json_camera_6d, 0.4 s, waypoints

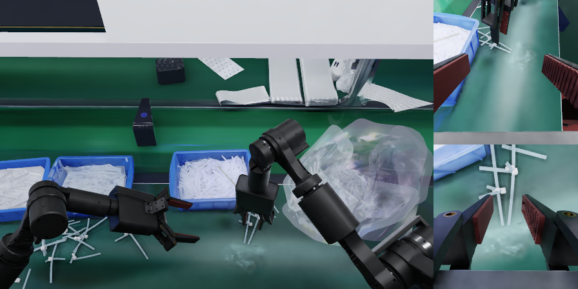R 101 218 1012, 4 56 83, 95 25 -21, 38. L -58 195 902, 75 28 60, 22 76 -62, 86. Camera 973, -1 -63 -78
{"right": {"position": [0.101, 0.218, 1.012], "rotation": [0.322, -0.792, 0.518, 0.946, 0.248, -0.207], "gripper": 0.038}, "left": {"position": [-0.058, 0.195, 0.902], "rotation": [0.626, -0.593, -0.507, 0.216, 0.757, -0.617], "gripper": 0.086}}

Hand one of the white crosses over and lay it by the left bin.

{"right": {"position": [0.105, 0.231, 1.019], "rotation": [0.338, -0.795, 0.504, 0.940, 0.261, -0.219], "gripper": 0.028}, "left": {"position": [-0.058, 0.195, 0.902], "rotation": [0.626, -0.592, -0.507, 0.216, 0.757, -0.617], "gripper": 0.086}}
